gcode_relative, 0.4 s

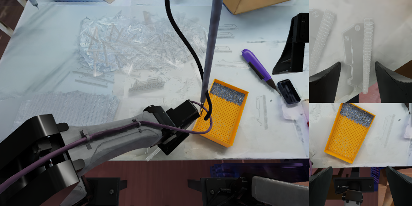R 267 -294 320, 48 1 -88, -1 -100 -1, 87. L 165 -3 15, 14 -17 -98, -75 -66 0, 55. Camera 49 23 622, 40 0 -92, 0 -100 0

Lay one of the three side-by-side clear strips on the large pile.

T2 G91 G1 X-0.2 Y0.3 Z-5.4 A0.0 B0.0 C0.0 S55.0
